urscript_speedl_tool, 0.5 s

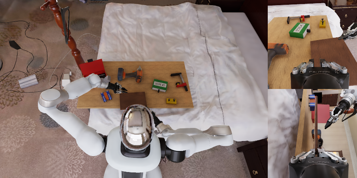R 104 1194 542, -53 7 84, 0 -100 9, 8. L -52 1144 657, 78 62 4, 3 2 -100, 18. Camera 1376, 1 86 51, 100 -1 0

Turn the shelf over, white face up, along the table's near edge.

speedl(in_tool([-0.014, 0.119, 0.049, 0.80, 0.25, 0.69]), a=5) # right
rq_move(255) # right
speedl(in_tool([0.021, 0.060, -0.125, 0.07, 1.17, -0.05]), a=5) # left
rq_move(154) # left
